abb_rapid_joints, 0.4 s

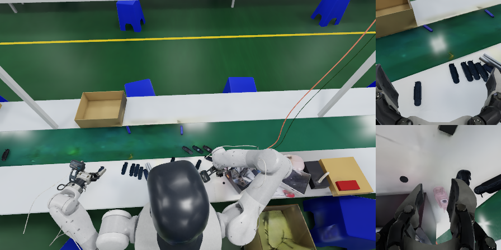R joints 43 -58 -72 -117 -30 -34 27, 338 -243 56, 1 -1 -100, 93 37 1, 35. L joints 109 -73 -146 -119 19 -49 -66, 351 451 247, 90 -34 -28, -35 -94 0, 126. Camera -102 -30 1280, 56 -3 -83, -6 -100 0
T_ROB_R: MoveAbsJ [42.9,-58.1,-71.8,-117.4,-29.5,-34.4,27.1], vmax, fine, tool0;
T_ROB_R: g_MoveTo 34.9;
T_ROB_L: MoveAbsJ [109.3,-73.3,-146.1,-119.0,18.6,-48.9,-66.0], vmax, fine, tool0;
T_ROB_L: g_MoveTo 126.2;

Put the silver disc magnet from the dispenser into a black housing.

T_ROB_R: MoveAbsJ [47.7,-48.0,-81.5,-126.5,-46.8,-34.4,23.7], vmax, fine, tool0;
T_ROB_R: g_MoveTo 34.6;
